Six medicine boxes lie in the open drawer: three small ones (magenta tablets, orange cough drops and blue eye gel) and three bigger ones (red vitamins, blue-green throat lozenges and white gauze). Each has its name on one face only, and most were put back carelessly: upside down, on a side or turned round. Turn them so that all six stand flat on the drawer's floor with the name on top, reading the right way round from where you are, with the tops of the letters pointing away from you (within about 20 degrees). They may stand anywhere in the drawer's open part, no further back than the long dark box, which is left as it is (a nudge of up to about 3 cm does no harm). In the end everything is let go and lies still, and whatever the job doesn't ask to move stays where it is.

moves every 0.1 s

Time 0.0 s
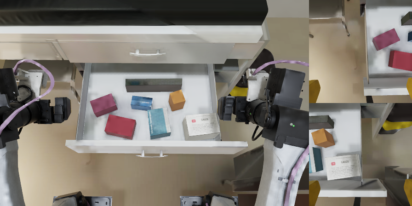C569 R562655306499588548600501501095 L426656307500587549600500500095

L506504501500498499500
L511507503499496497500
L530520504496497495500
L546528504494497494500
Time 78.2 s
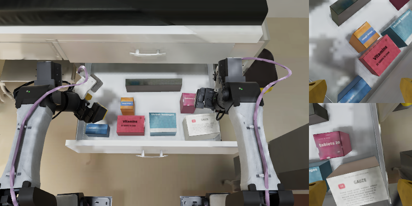C569 R550685319499596528599506484080 L455683318552581526571475435080

R499496496
R500497498
hold
hold
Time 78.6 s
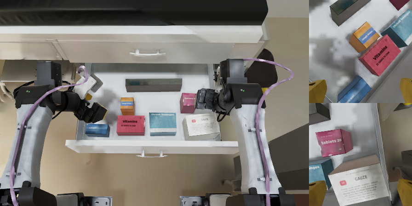C569 R550684318498596528599507484080 L455683318552581526571475435080

hold
hold
hold
hold
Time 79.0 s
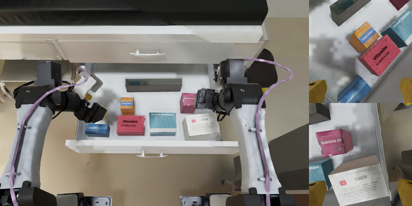C569 R550684318498596528598507484080 L455683318552581526571475435080

hold
hold
hold
hold
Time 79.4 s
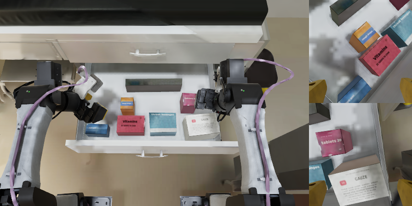C569 R550684318498596528598507484080 L455683318552581526571475435080

hold
hold
hold
hold
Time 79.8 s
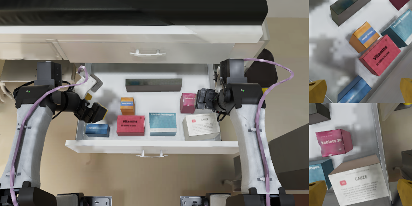C569 R550684318498596528598507484080 L455683318552581526571475435080

done
